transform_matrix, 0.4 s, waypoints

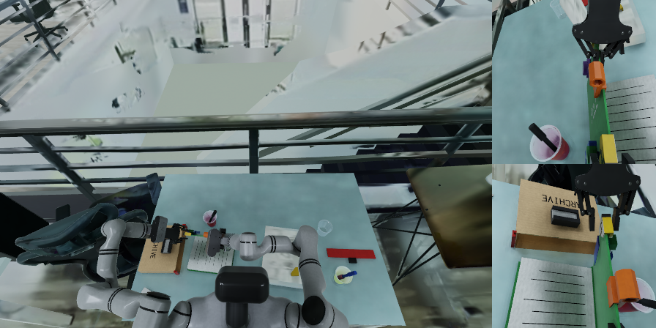R 327 120 185, 37 46 -81, 92 -9 37, 3. L 340 273 194, 24 -60 -76, -93 9 -36, 31. Camera -72 -48 1233, 62 4 -78, 2 -100 -3
right matrix: -0.097 0.923 0.372 0.327 0.882 -0.094 0.462 0.120 0.461 0.373 -0.805 0.185; gripper: 0.003
left matrix: -0.283 -0.929 0.239 0.340 -0.796 0.088 -0.599 0.273 0.536 -0.359 -0.764 0.194; gripper: 0.031

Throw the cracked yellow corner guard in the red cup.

right matrix: -0.096 0.923 0.373 0.326 0.882 -0.095 0.462 0.120 0.462 0.373 -0.805 0.185; gripper: 0.000
left matrix: -0.285 -0.928 0.239 0.342 -0.794 0.088 -0.602 0.265 0.538 -0.361 -0.762 0.185; gripper: 0.028
